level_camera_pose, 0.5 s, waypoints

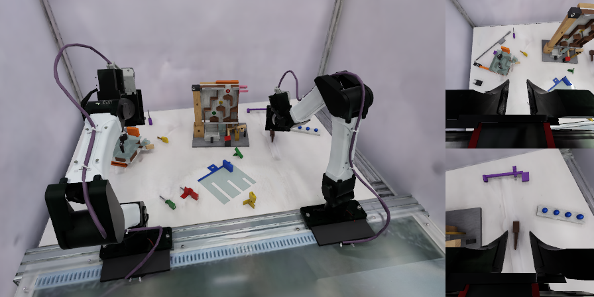R 230 664 966, 9 49 87, 99 0 -10, 49. L -277 461 714, -8 45 89, 100 -1 9, 40. Camera 727, 0 63 77, 100 0 0
R557666491509549587599500490049 L431615428492545589600499509040

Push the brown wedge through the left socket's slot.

R556667494510549586599501488050 L429615430489544589599500513040
